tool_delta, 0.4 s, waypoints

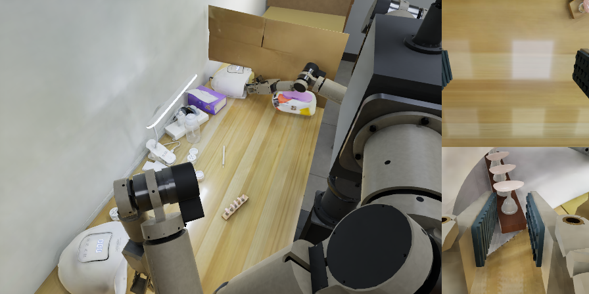R 125 758 1155, -63 43 64, 71 -1 71, 21. L -143 657 240, 1 100 2, 37 -2 93, 76. Camera 786, 0 71 70, 100 0 0

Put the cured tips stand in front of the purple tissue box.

R500513460485492508487
